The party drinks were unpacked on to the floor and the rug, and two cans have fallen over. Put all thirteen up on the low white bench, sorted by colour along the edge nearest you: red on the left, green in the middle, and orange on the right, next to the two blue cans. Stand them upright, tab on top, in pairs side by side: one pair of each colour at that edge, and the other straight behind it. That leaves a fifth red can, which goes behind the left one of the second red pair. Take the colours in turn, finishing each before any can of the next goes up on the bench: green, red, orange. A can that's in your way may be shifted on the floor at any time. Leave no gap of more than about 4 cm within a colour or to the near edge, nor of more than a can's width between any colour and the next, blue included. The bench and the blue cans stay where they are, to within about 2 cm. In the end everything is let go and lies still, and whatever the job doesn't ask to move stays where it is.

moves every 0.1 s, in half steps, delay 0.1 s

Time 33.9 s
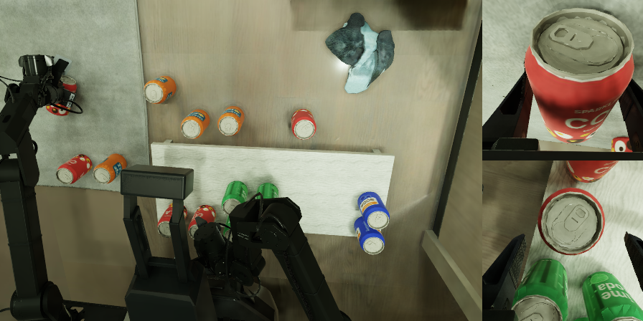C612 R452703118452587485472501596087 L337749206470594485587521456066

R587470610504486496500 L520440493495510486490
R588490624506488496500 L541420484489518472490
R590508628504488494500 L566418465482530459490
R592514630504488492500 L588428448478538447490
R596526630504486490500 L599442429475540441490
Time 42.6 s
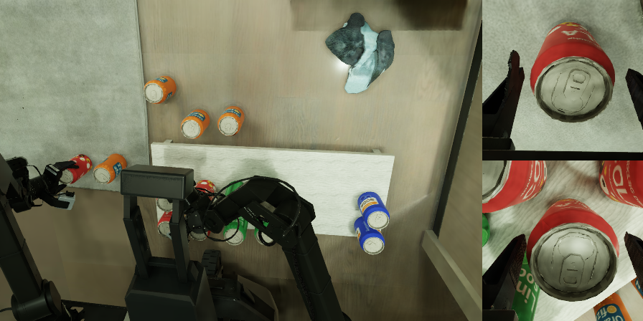C612 R447716137475594477430499571087 L339733145515598492450500413087

L500510502
hold
hold
hold
hold
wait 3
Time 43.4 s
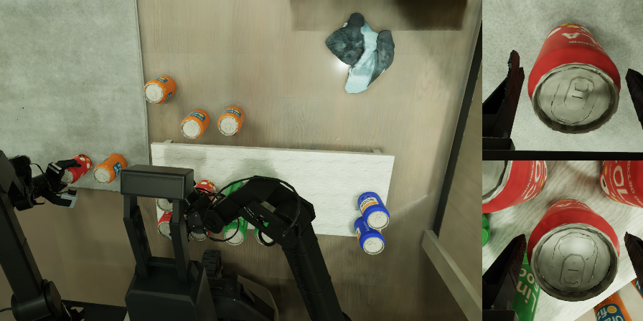C612 R447716137475594477430499571087 L339735146515598492450500414087

R502478502 L502502500498500500460
R506458506 L502502500498500500460
R511428518 L502500502500500500460
R517408531498502504500 L500498500500500500460
R525428561496506506500 L500480498500500500460
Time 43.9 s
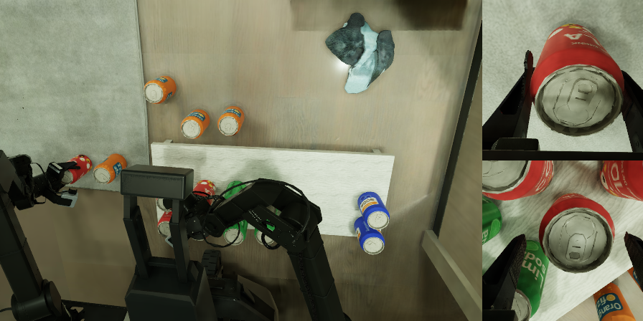C612 R449707138476594475429501571087 L340736146515598491450500414066

R532460587494508506500 L498462500500498500460
R541512618492516504500 L517438521502502502490
R546542638492520504500 L532424551506508506490
R553566646494524504500 L566428585512518507490
R551570644494524506500 L589440600516522507490
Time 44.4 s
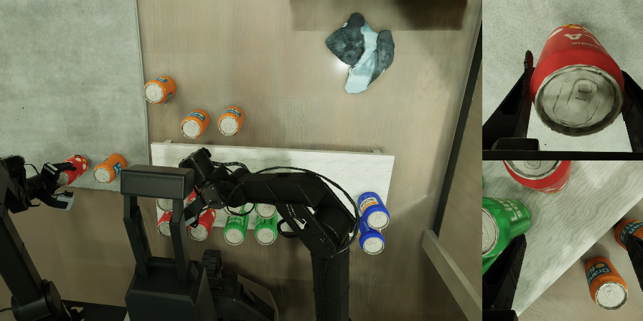C612 R457705160468590470435502576087 L343725151511599492447500415066

R554574636498522506500 L616452593514522501490
R550576628500522506500 L626458578510522500490
R538560590500516504500 L632466548504522496490
R527544561502512502500 L637470528500520492490
R511520526 L638476506496520490490
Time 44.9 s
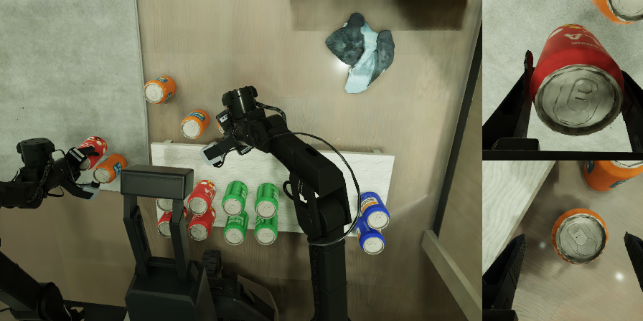C612 R468720188457587474449500586087 L370716168506600497432502427066

R504510508 L640478496494520490490
L641478486492520490490
L647482481492520490490
L651488473492522490490
L655492467492524490490
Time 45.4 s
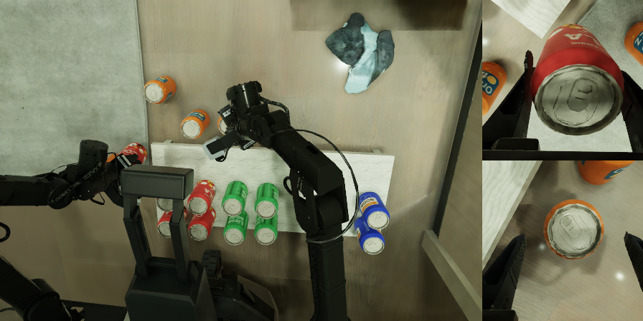C612 R469722190456586475450500587087 L403711165507599490420499440066

L631504466494520494490
L605516467494516494490
L553526482496508498490
L520532495
L502520504
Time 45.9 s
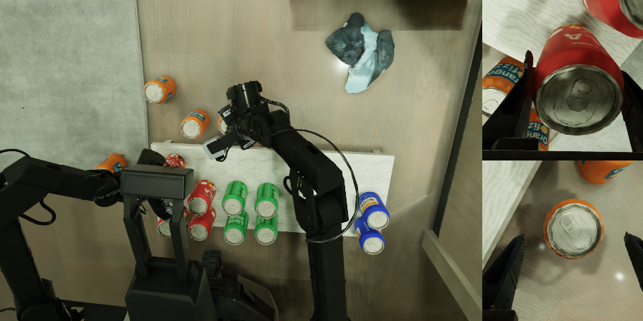C612 R469722190456586475450500587087 L426715158508598484413499451066

L500506504
L500500506
L500500506
L500502504
hold
L500502504
L502500504
R498514500 L502500504502500500523
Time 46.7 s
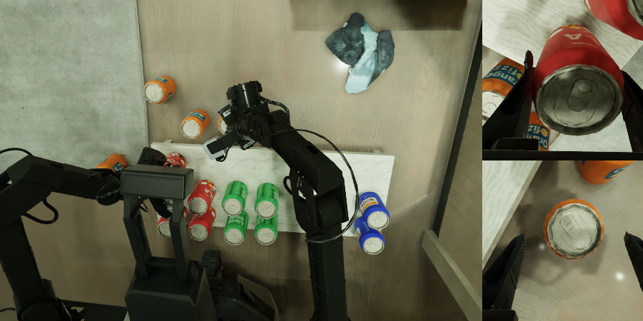C612 R469722190456586475450500587087 L426716158508598483413499451066

R496530498 L500500504502500500523
R492554494 L500500502502500500519
R490570492 L498500494
R492560494 L498500496
R494544496
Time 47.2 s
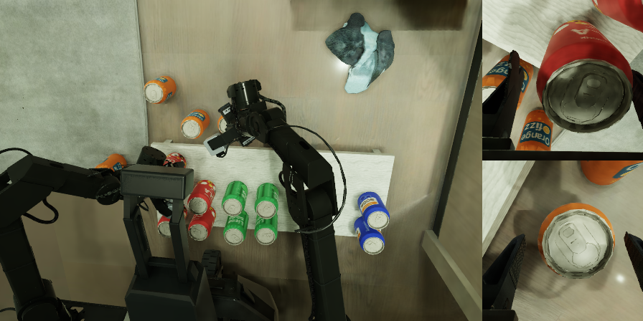C612 R467732189456586474450500586087 L427717159509599485413500450087

R496518502
R498504504
R500500504
hold
hold
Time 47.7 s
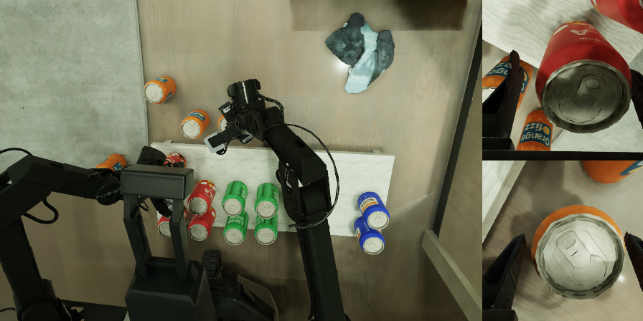C612 R466736189456586475450500587087 L427717159509598485413500450087

hold
hold
R500500500500500500460 L500480500
R500498500500500500460 L500460502
R500498500500500500460 L494430506500498496500
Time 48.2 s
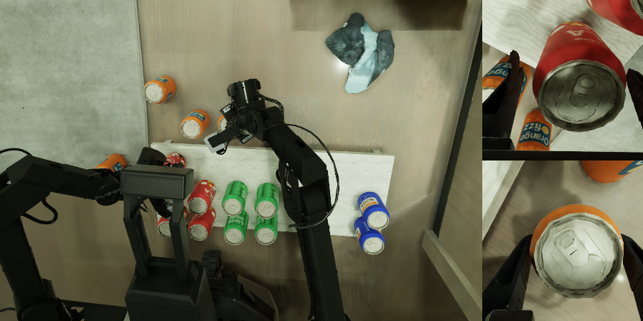C612 R466736189456586475450500587073 L426716159508598485413499451087

R500498502500500500460 L489410513500496494500
R500480502500500500460 L458424506498494494500
R498462502500502500460 L434450499494490492500
R524424493502496500490 L399492485490488494500
R539392486506490504490 L379524482490484496500
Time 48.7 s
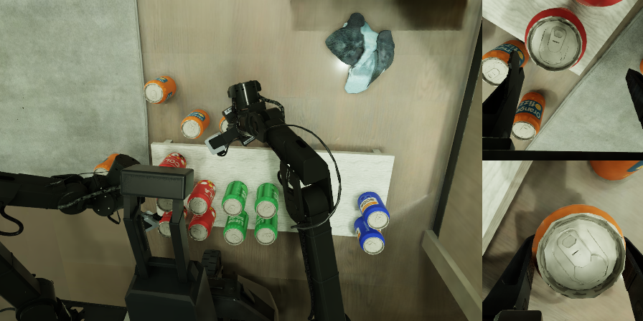C612 R468735188459587474450502586066 L420700159513598482415502448087

R573384473508484504490 L371544476490484502500
R592396456508482504490 L377550474490486506500
R607420429504482500490 L381554473492486506500
R610440413502482498490 L383556473492484504500
R606458401500480496490 L382558469492484502500
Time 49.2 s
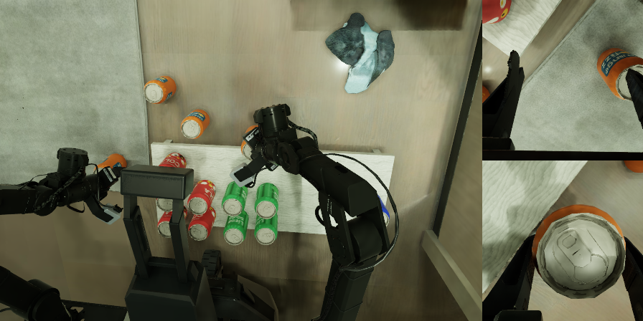C612 R488713178462589474437495578066 L390710154521595476423501437087

R603470393500482494490 L384560469494484502500
R597480383498482494490 L411548476496488502500
R592484376498482494490 L437536483498492502500
R576492366496482496490 L472518493
R562496359494482496490 L488508499
